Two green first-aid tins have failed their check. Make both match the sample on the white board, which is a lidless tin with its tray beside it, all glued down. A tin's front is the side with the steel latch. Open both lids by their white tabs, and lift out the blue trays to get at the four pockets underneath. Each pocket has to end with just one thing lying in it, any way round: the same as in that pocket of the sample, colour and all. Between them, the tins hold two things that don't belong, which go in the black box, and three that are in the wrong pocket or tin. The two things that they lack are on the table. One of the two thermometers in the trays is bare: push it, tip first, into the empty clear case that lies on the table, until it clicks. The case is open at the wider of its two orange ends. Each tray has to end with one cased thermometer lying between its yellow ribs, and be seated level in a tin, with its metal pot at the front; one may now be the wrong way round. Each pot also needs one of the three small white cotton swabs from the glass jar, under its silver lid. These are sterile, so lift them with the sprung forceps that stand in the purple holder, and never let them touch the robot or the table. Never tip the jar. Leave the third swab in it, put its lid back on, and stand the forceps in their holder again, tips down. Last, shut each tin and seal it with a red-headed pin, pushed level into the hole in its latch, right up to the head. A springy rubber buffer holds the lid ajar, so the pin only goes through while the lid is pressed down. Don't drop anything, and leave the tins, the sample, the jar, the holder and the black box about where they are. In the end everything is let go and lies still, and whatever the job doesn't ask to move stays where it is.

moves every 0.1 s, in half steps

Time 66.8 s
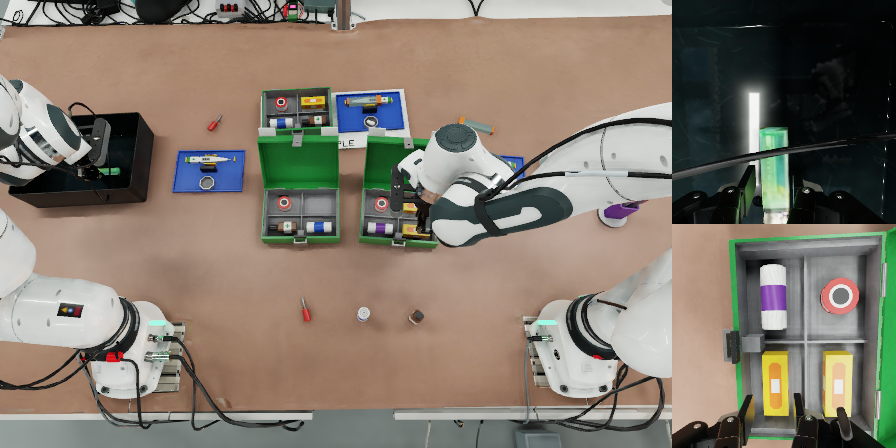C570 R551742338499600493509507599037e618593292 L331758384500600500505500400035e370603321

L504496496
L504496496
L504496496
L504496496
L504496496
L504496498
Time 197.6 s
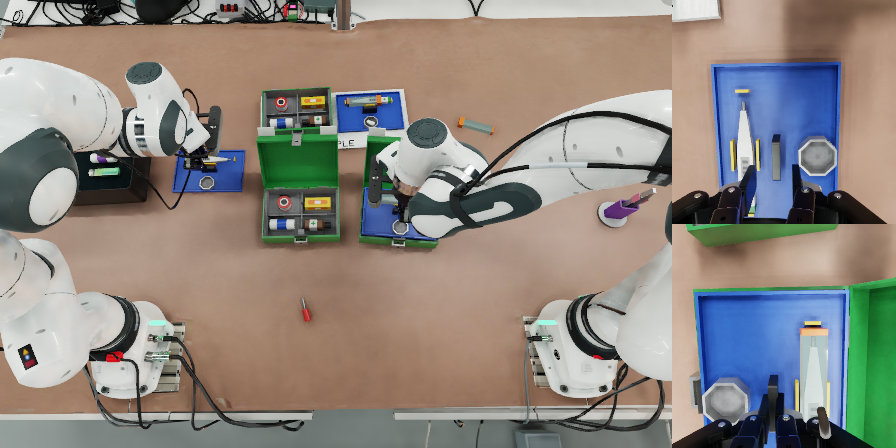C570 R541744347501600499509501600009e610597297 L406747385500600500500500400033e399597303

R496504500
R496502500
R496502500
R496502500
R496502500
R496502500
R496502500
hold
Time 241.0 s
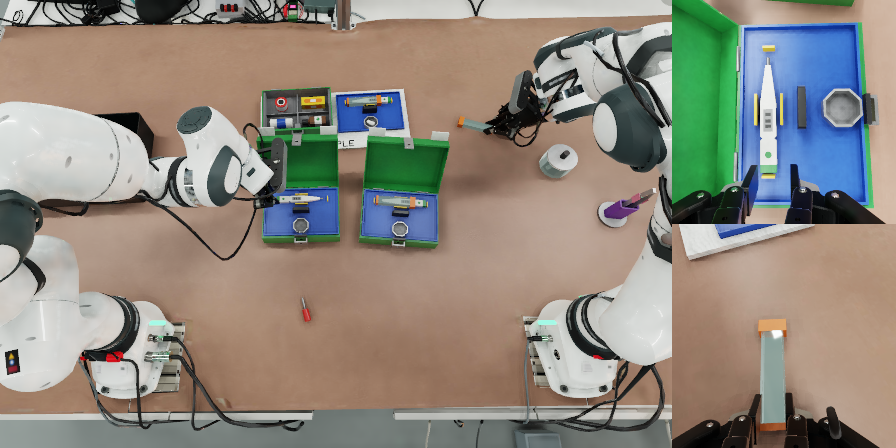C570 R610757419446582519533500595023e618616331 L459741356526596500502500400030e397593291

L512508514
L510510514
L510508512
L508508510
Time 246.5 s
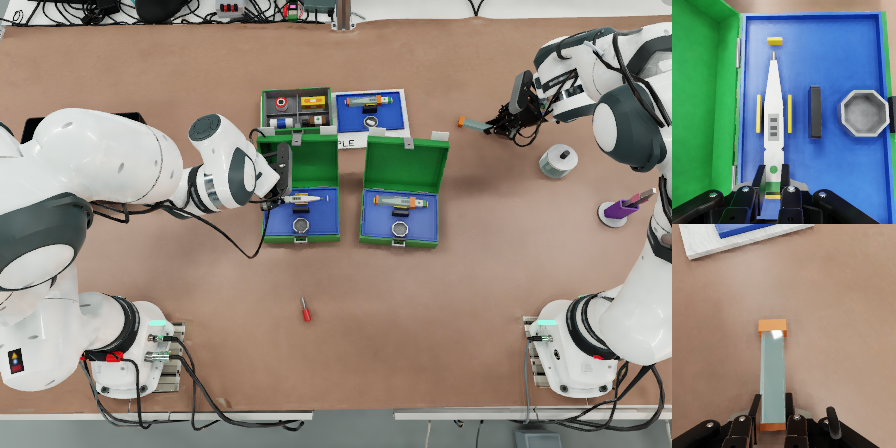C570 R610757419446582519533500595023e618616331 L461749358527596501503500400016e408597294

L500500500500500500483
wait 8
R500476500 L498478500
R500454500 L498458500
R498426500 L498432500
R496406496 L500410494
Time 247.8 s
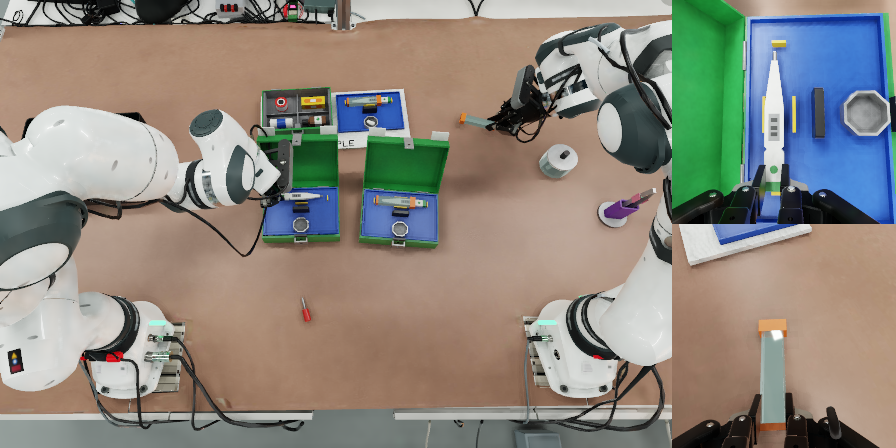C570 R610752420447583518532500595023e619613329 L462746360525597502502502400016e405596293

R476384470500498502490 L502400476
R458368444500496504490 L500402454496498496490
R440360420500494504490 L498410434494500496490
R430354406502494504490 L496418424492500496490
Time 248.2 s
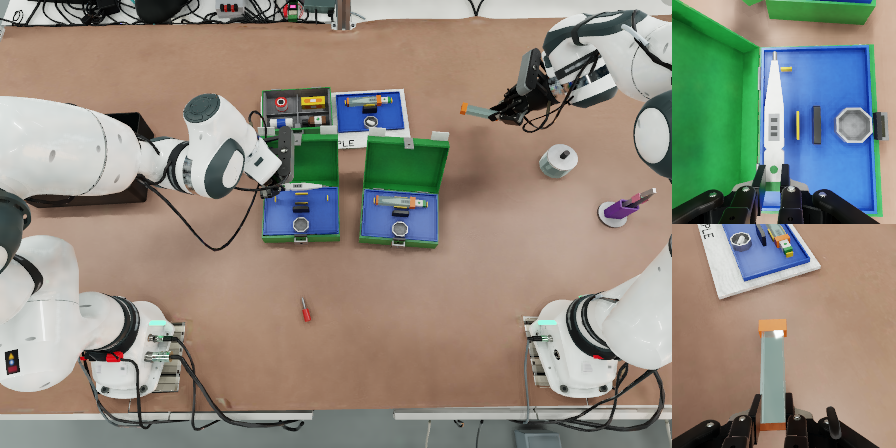C570 R605735415446583516529501596023e623603317 L464733360525597504502503400016e392592290

R428354400502494502490 L500402400492500496490
R428354400504494502490 L504382380494502496490
R428356400504494502490 L510364364494502496490
R430356404504494504490 L508352358496502494490
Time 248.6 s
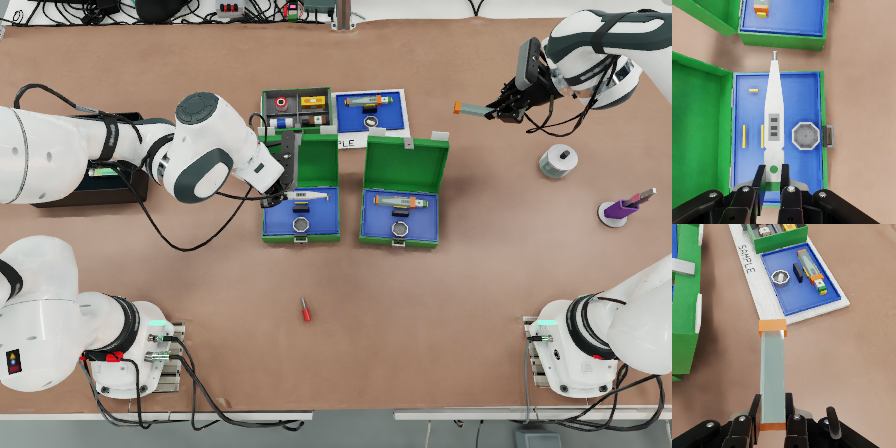C570 R593714402446583512525502597023e634592297 L468718346526597501501501400016e375589285

R418390392506492504490 L508368376
R406424382506490504490 L510390398
R396462370506490502490 L502436434
R394486366506490500490 L498472464
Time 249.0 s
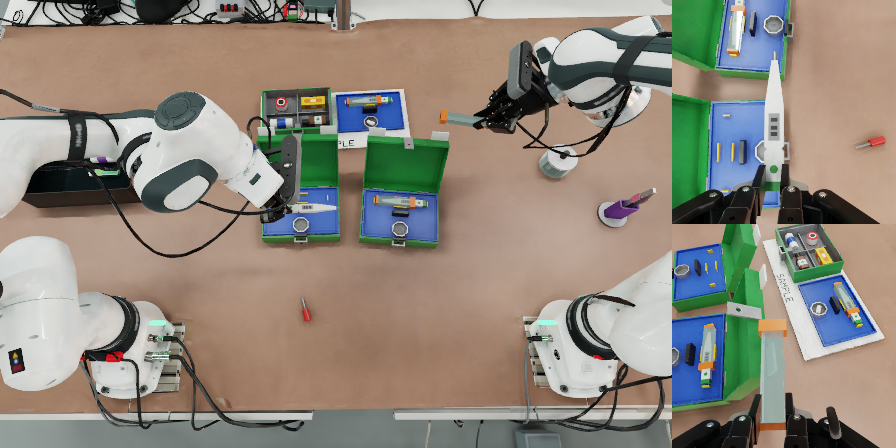C570 R579703384443582510519502598023e646589281 L473701332530596500500500400016e360589277

R394496368506490498490 L490498486
R394494372506490498490 L488508494500498506490
R394490374504490500490 L488508496500498506490
R394486376504490502490 L488508496500498506490
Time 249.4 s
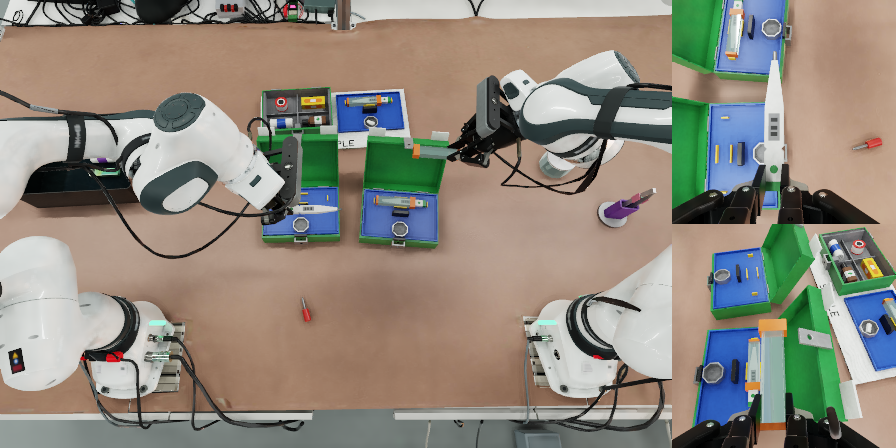C570 R562704364444583505512502599023e650589274 L473700331530595500500500400016e359590277

R394486378504490504490 L488506496500498506490
R392484378504492504490 L488506496500498506490
R390486378504492504490 L488506496500498506490
R390486378504492504490 L488506496500498506490
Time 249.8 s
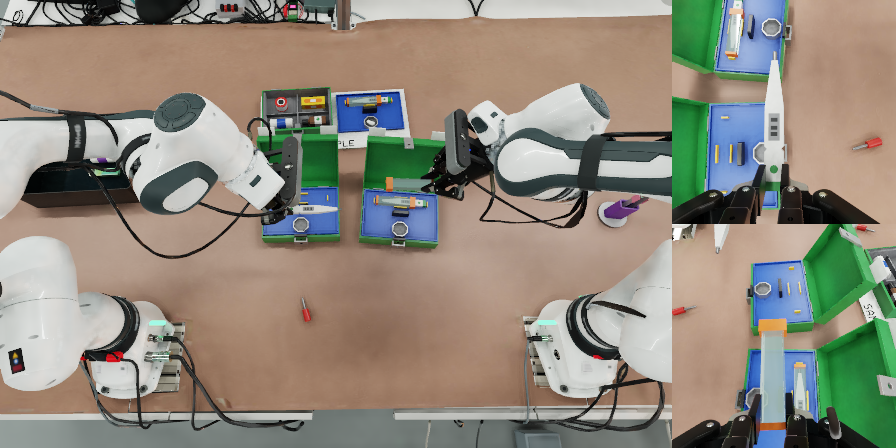C570 R545703344444583502504501600023e651590271 L473700331530596499500500400016e359590277

R396488398504494506490 L488506496500498506490
R406490416502496506490 L490504498
R434492454 L494502498
R456498484
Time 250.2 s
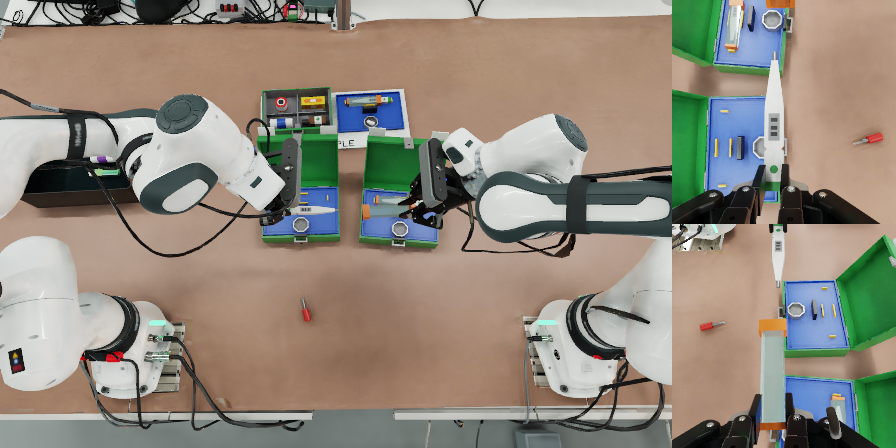C570 R533701329442582499499500600023e650589271 L472701331527596500501500400016e359590277

R470502506
R474504514500506500490 L502498496
R474504516502506500490
R474502514
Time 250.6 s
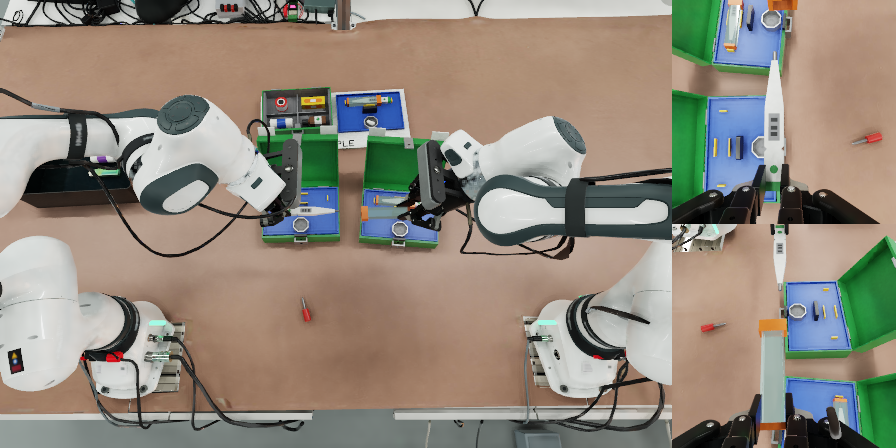C570 R533701329443582500499500600023e650589271 L472701330527596500501500400016e359590277

R474502514
R474502514
R476502514
R476502514
R476502514
R476500514
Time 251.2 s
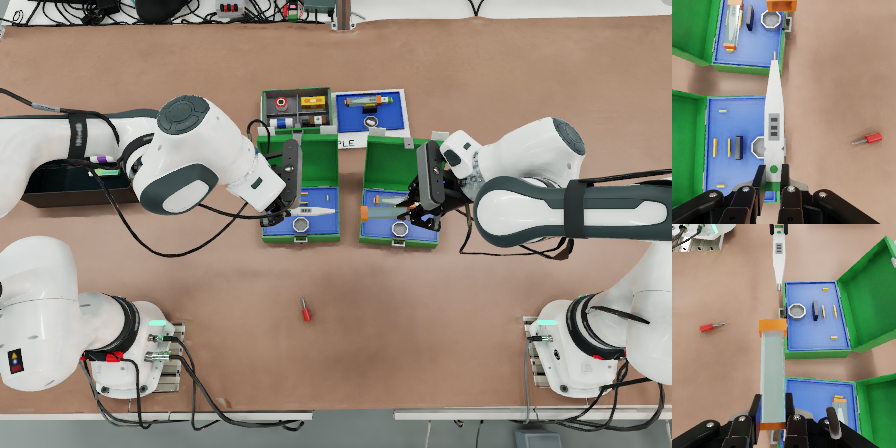C570 R533701329443582500500499600023e650589271 L472701330527596500501500400016e359590277

R476500514
R478502512
R482502510
R484502510
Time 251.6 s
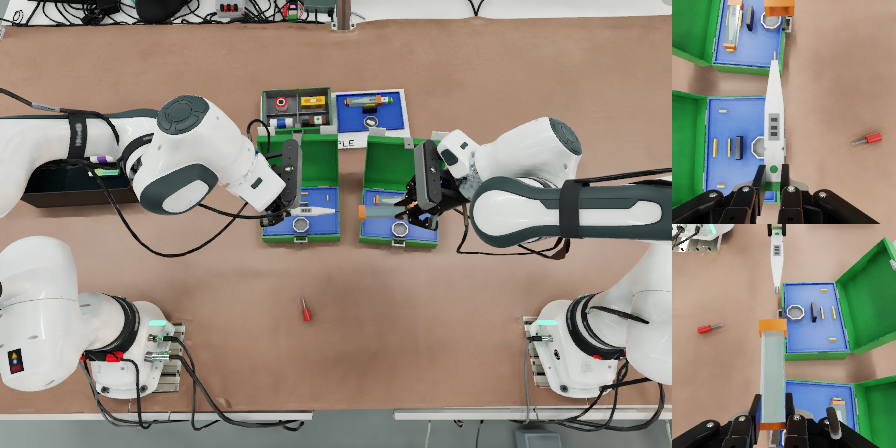C570 R531701330443582501500499600023e649589271 L472701330527596500501500400016e359590277

R484502510
R486500510
R486500510
R486500510
R486500510
R486500510
R486500508
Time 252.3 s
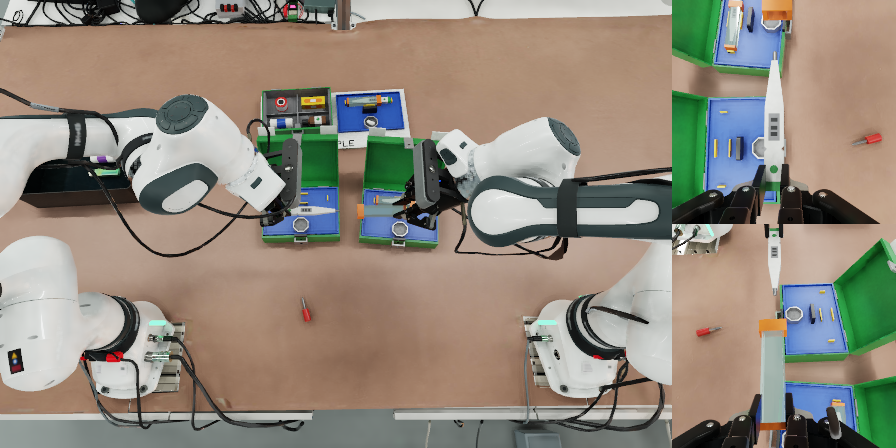C570 R530701330442582501501499600023e648589272 L472701330527596500501500400016e359590277

R492502508
R496502506
R500502506
R502500504
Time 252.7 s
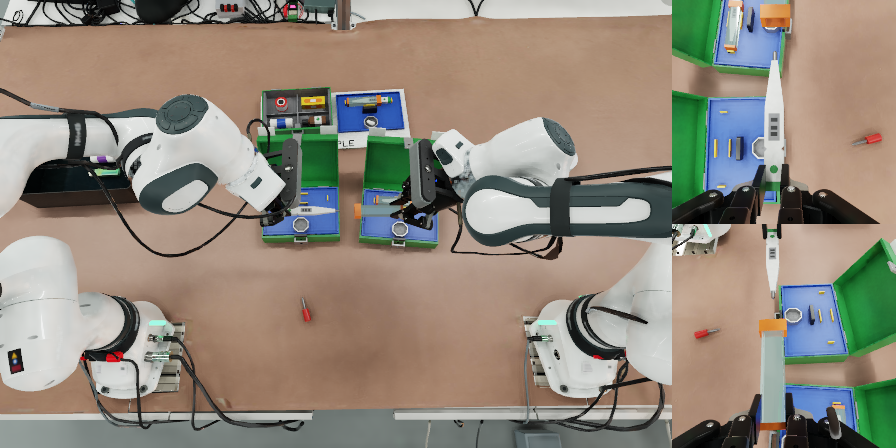C570 R529702330443582501502500600023e646589272 L472701330527596500501500400016e359590277

R502498504
R502498504
R504498504
R504498504 L504502500
R504498504 L510504500
R504498504 L516506500
R504498504 L518506500
R502498504 L524506500
L530506502
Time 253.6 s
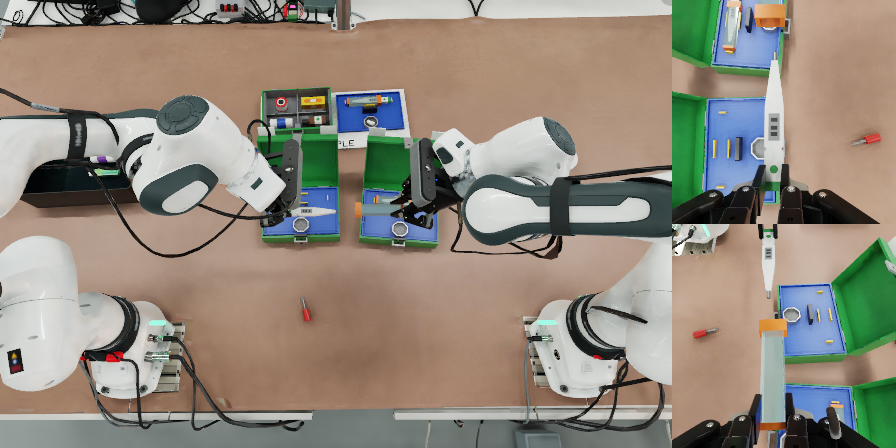C570 R529702331443582502502499600023e646589272 L473701330527596500500500400016e359590277

L534506504
L534508506
L530510506
L526512506
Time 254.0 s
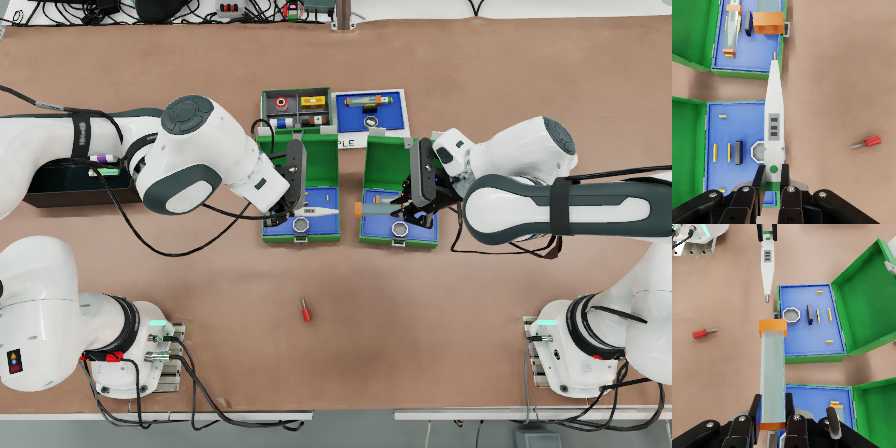C570 R529702331443582502502499600023e646589272 L474701330527596500500500400016e360589278

L522510504
L522510504
L522508504
L522508504
L522508504
L520508502
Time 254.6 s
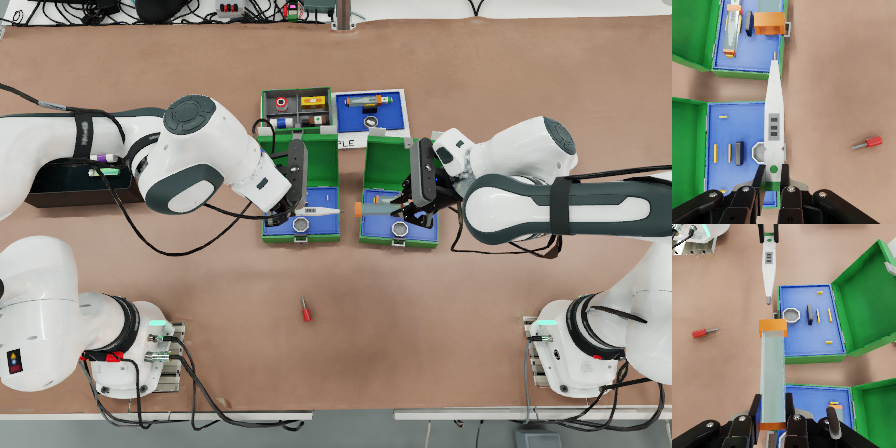C570 R529702331442582502502499600023e646589272 L475701330527596500500500400016e361589278

L520508502
L516508500
L512504500
L510502498
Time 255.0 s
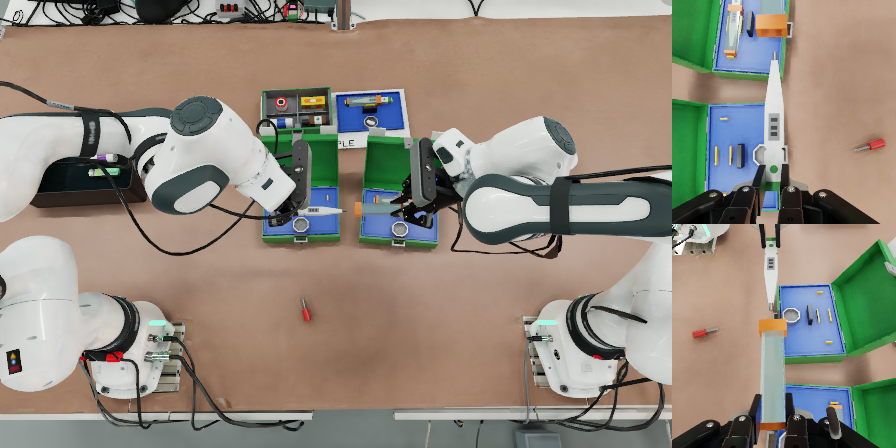C570 R529702331442582502502499600023e646589272 L476702331526596501500501400016e363589279

L508500498
L508500496
L506502496
L506502496
L506502496
L506502496
L506502496
L506502498
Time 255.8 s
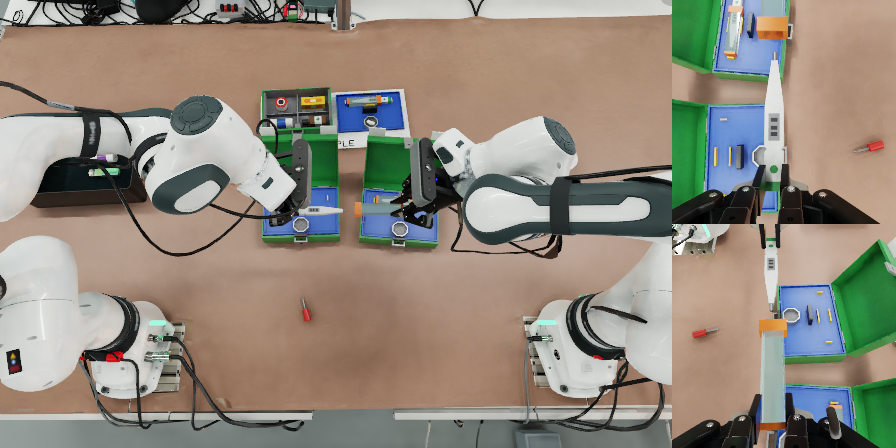C570 R529702331442582502502499600023e646589272 L476702331527596500501500400016e363589279

L506502498
hold
hold
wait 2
L508498502
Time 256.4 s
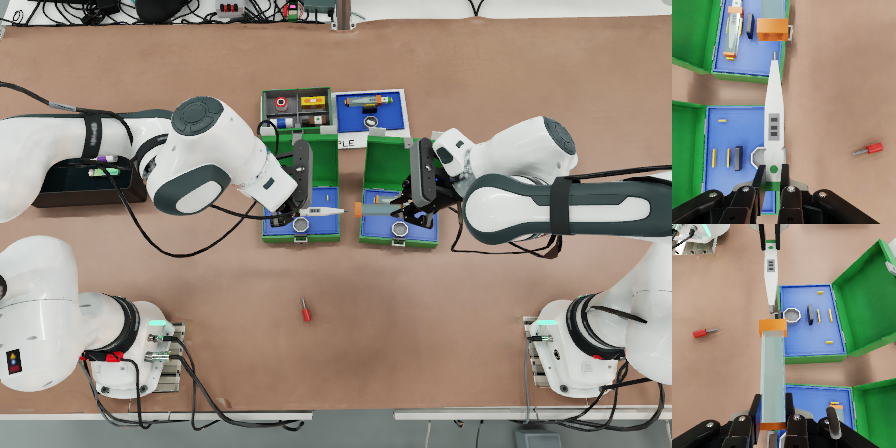C570 R529702331442582502502499600023e646589272 L477702330527596500501499400016e364589279

L512498504502502498490
L516500506
L514502504
L508502502
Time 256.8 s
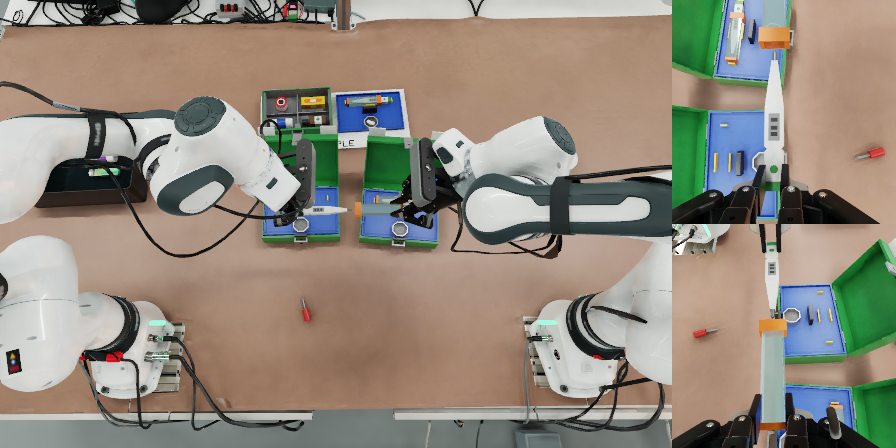C570 R529702331442582502502499600023e646589272 L479702331528596501501500400016e365589279

L504502502
hold
hold
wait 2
L504498502
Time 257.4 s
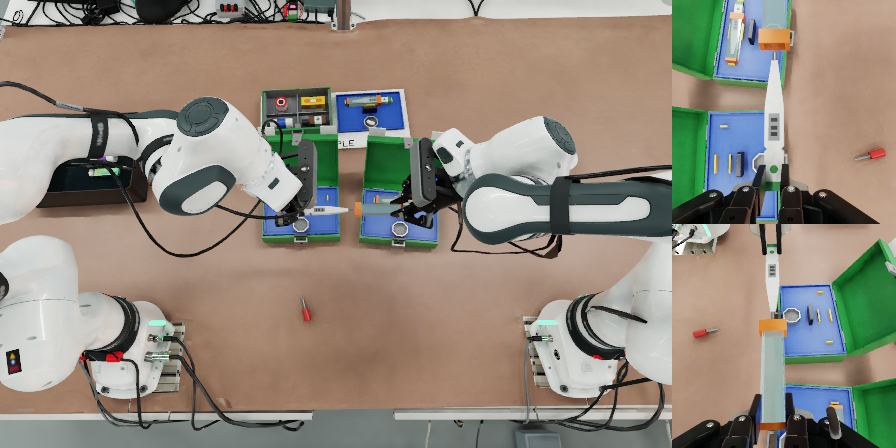C570 R529702331442582502502499600023e646589272 L479702331528596501501500400016e366589279

L506498502
L510500502
L512500500
L512502500
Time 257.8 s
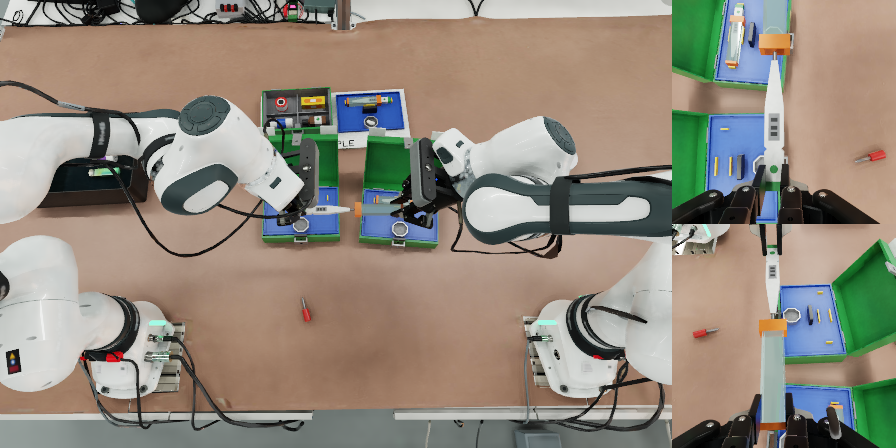C570 R529702331442582502502499600023e646589272 L480701331528596500501500400016e366589279

L512502500
L514502502
L514500502
L518500502
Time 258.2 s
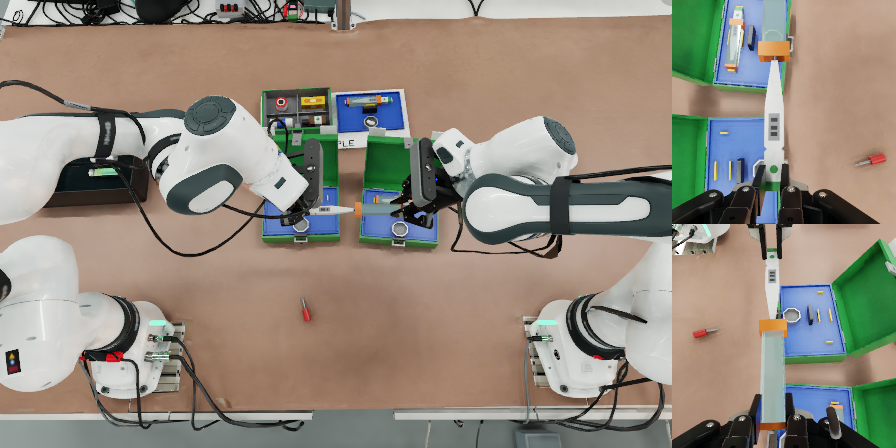C570 R529702331442582502502499600023e646589272 L482701331528596500501500400016e369588280

L522500502
L522500502
L524502502
L524502502
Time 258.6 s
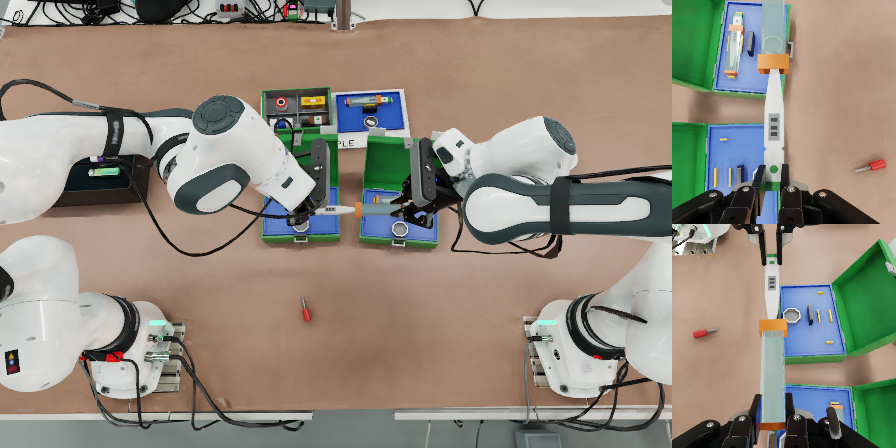C570 R529702331442582502502499600023e646589272 L486701331528596500500500400016e371588281

L526502502
L522502502
L524502502
L524500502
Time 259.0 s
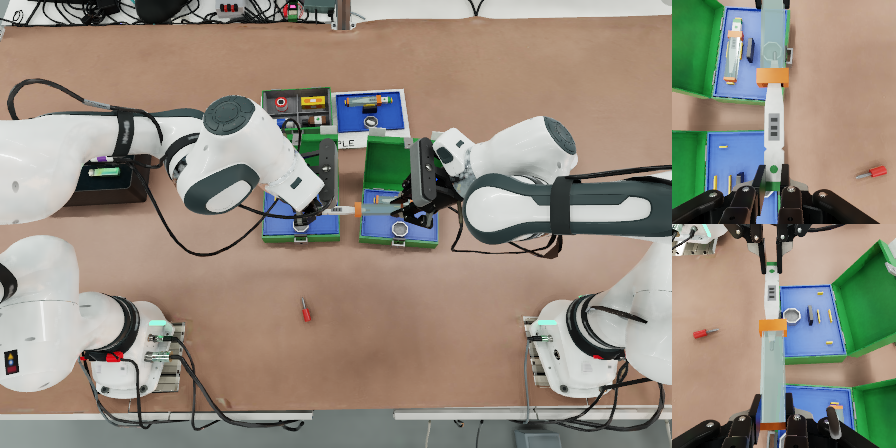C570 R529701331442582502502499600023e646589272 L489701331528596500500500400016e374588281

L526500502
L522500502
L522502502
L524502502
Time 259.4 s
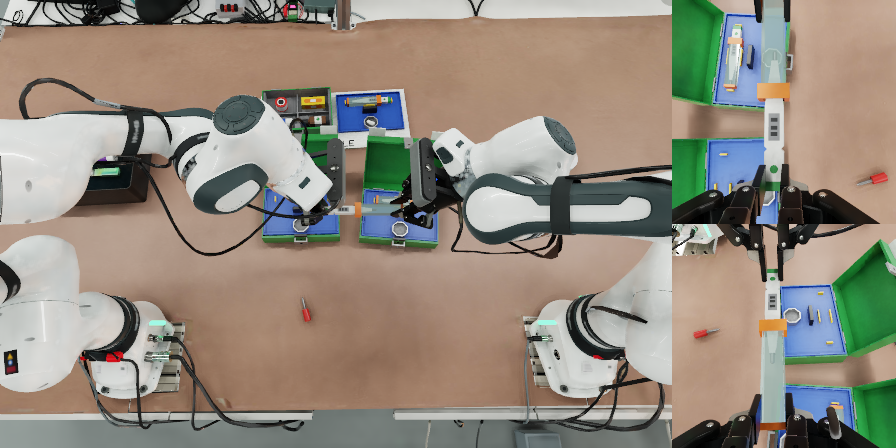C570 R529701331442582501501499600023e646589272 L492701331528596500500500400016e378588282

L526500502
L522500502
L524500500
L526500500
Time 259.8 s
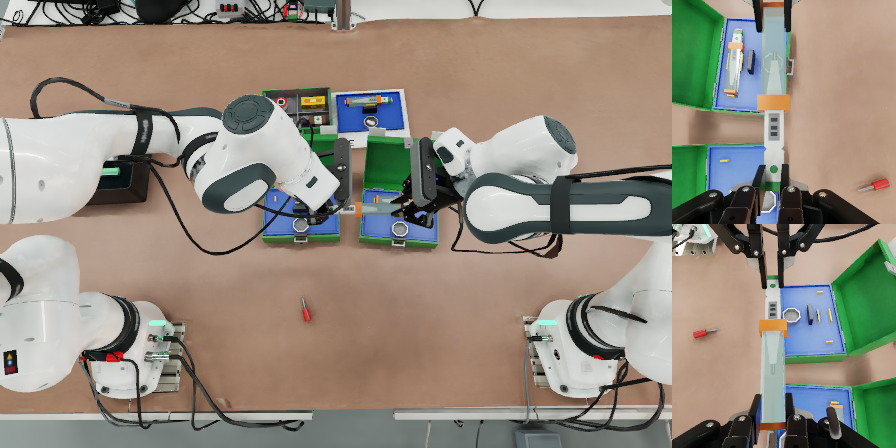C570 R530702331442582502502499600023e646589272 L495702331528596500500501400016e380589282

L530498498
L528498498
L530498498
L530498498
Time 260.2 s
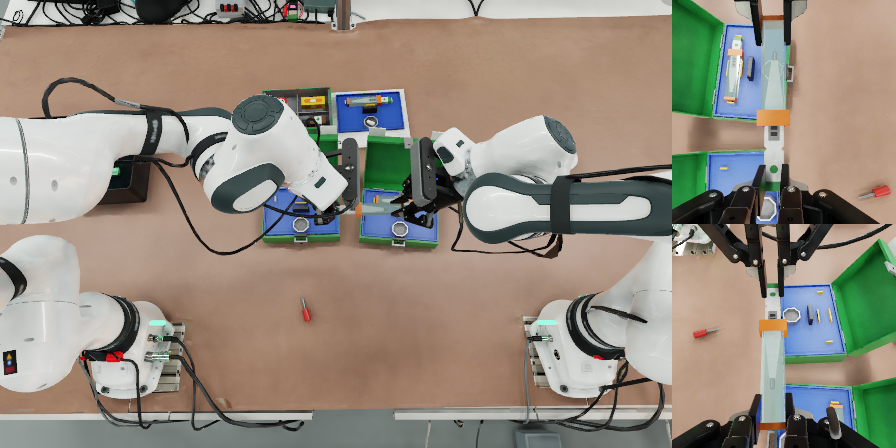C570 R530702331442582502502499600023e646589272 L499702331528596501499501400016e383589283

L530498498
L524498498
L524498498
L524498498
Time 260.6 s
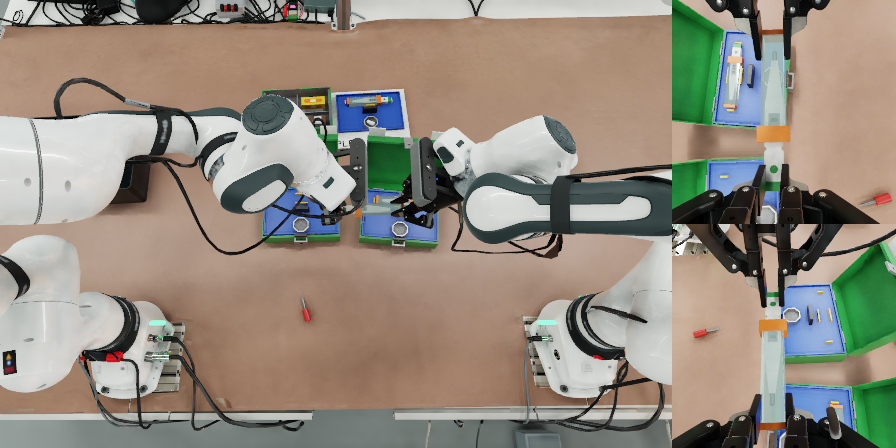C570 R530702331442582501502499600023e646589272 L502702331529596501499501400016e386589283

L524498498
L524498498
L524498498
L522498498
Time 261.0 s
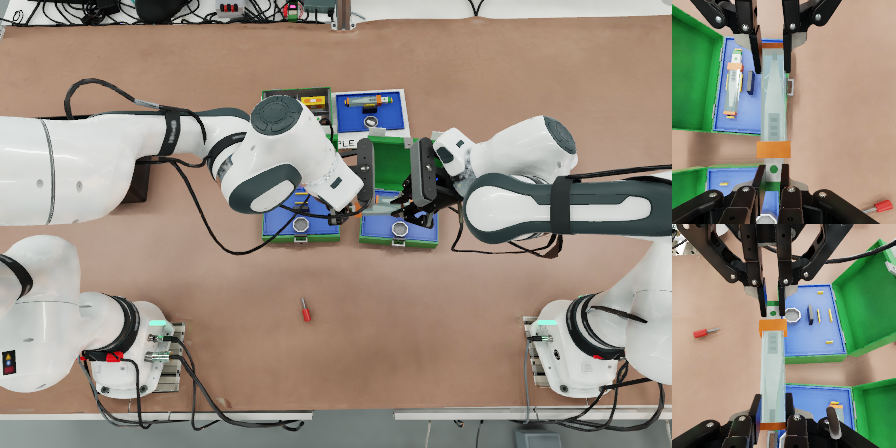C570 R530702331442582501502499600023e646589272 L505702331529596501499501400016e389590283

L522498498
L526496500
R498496500 L524494500
R496494502 L522494500
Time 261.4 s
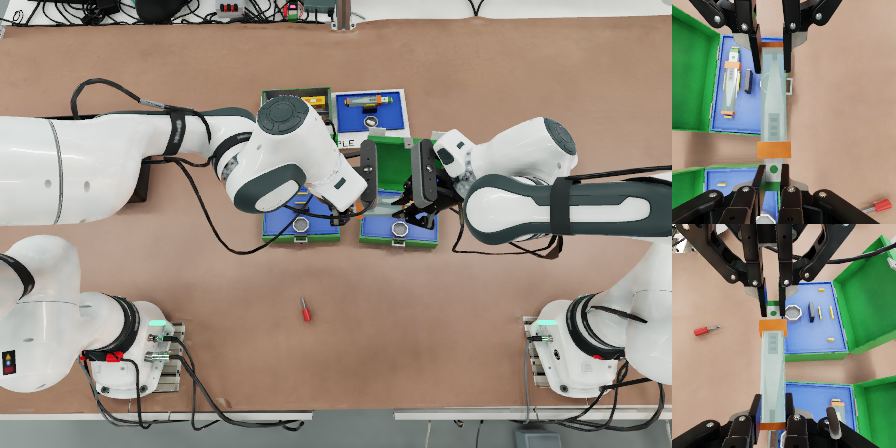C570 R530702331443582501501500600023e646589272 L506703331527596500499500400016e390590283

R494494502 L522492502
R494492502 L520490502
R494492502 L520490502
R494492502 L520490502
R494492502 L520490502
R494492502 L520490502
R496494502500500502519 L514492502
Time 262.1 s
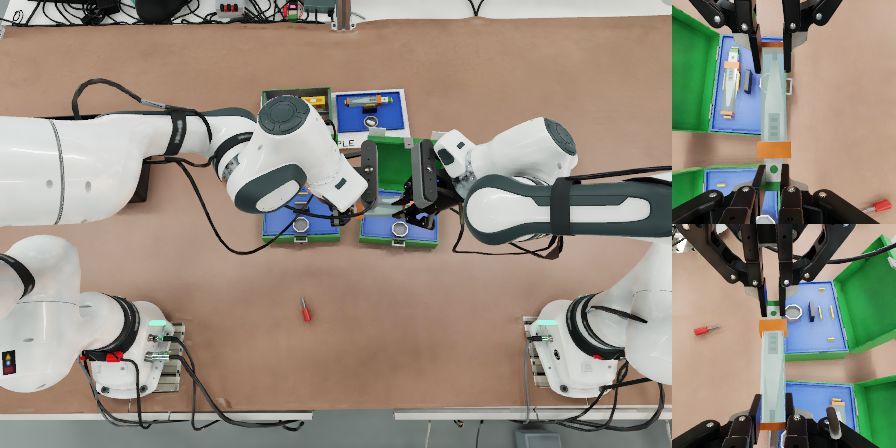C570 R530703331443582501501500600023e646589272 L506703331527596500499500400016e391590283

R496494502500500502519 L510496500
R498496500500500502519 L504498500
R500498500500500502512 L498500500
L494502502
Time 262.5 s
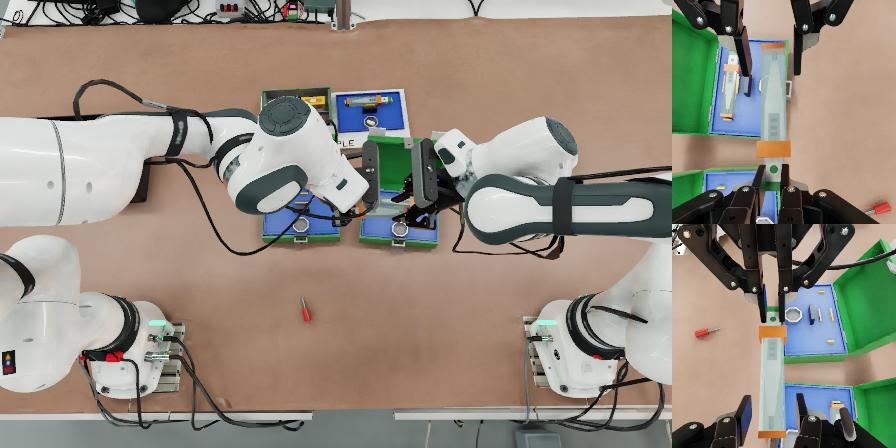C570 R530701330442582501501499600041e647589272 L507702331528596500498500400016e391590283

R502506500 L494500502
R504508502 L494500502
R504508502 L494500502
R504508502 L494500502
R504508502 L494500502
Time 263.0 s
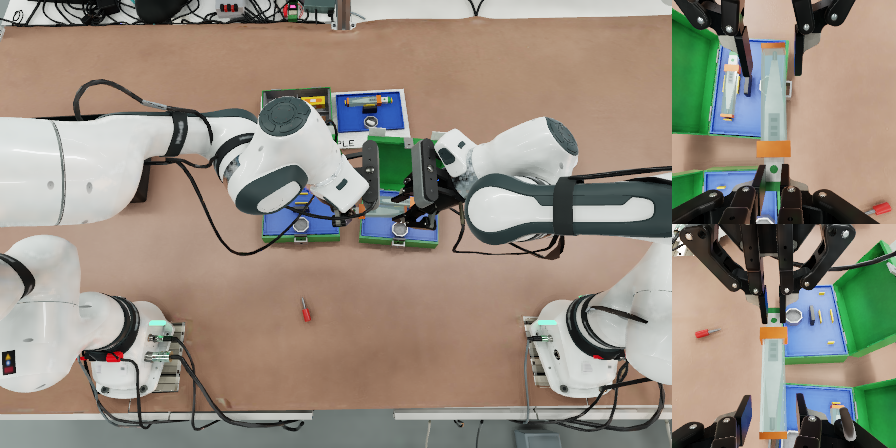C570 R530701330442581501501499600041e647589272 L507702331528596500499500400016e391590283

R504508502 L494500502
R504508502 L494502502
R504508502 L492502502
R504508502 L492502502
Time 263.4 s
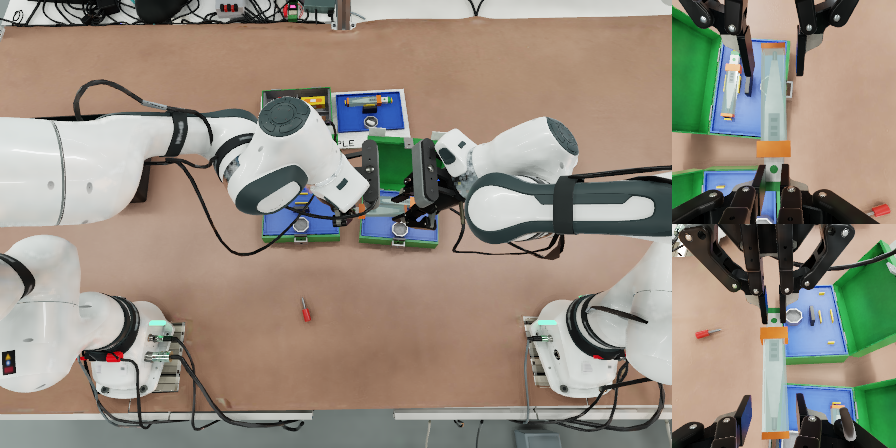C570 R530701330442581501501500600041e647589272 L507702331528596500500500400016e391590283

R504506502 L494500502
R502506502 L494500502
R500504502 L494500502
L494500502
L494500502
L494500502
L494498502
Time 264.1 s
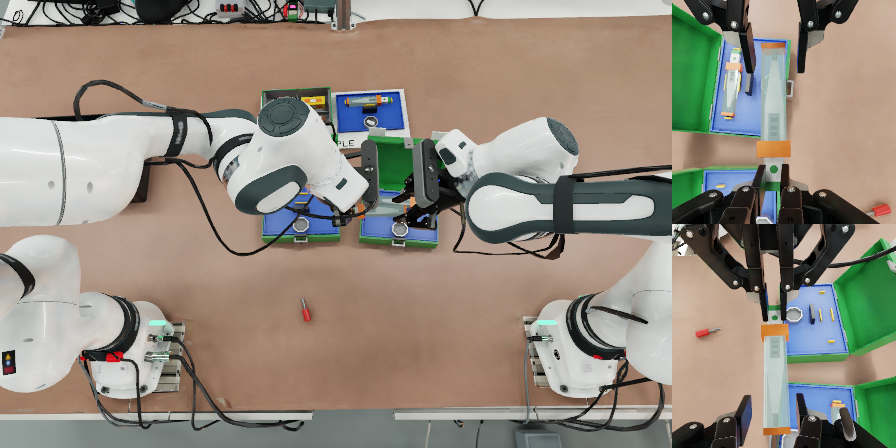C570 R530702330442581501501500600041e647589272 L507703331528596500500500400016e391590283

L496498500
L496498500
L498496498
L498496498
L498496498
L498496498
L498496498
L498496498
L498496498
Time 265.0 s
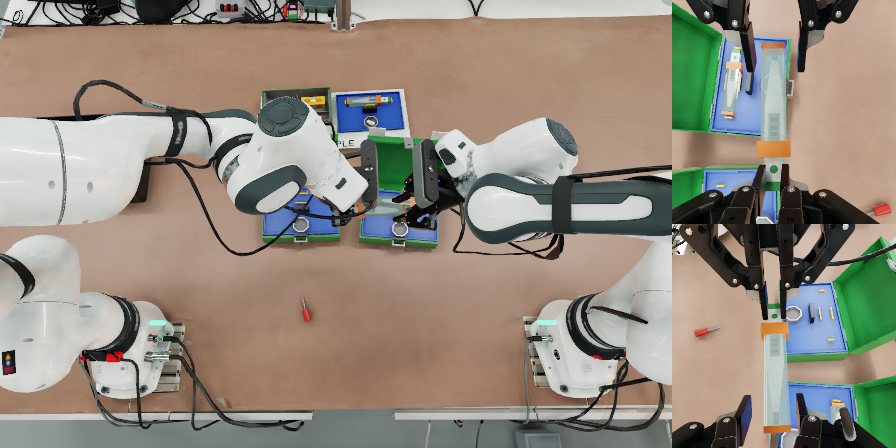C570 R530702331442582501502500600041e647589272 L506703331528596500501500400016e391590283

L498496498
L498496498
L498498498
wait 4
R508484500 L488500500
R518470500 L478500500
